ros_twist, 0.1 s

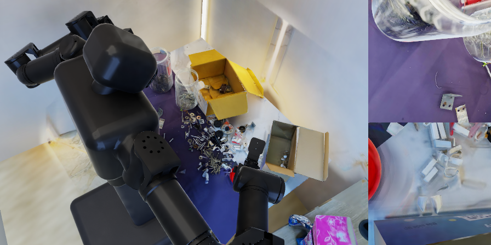R 368 -266 49, 38 31 -87, 63 -78 -1, 26. L 188 367 131, 21 -46 -86, -87 -50 5, 26. Camera -70 -553 1097, 27 48 -83, 86 -51 -1

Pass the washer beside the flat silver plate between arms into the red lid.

right_twist: {linear: {x: 0.000, y: 0.000, z: 0.000}, angular: {x: 0.00, y: 0.00, z: 0.00}}
right_gripper: {position: 0.026}
left_twist: {linear: {x: -0.011, y: -0.189, z: -0.143}, angular: {x: 0.09, y: 0.01, z: -0.55}}
left_gripper: {position: 0.026}
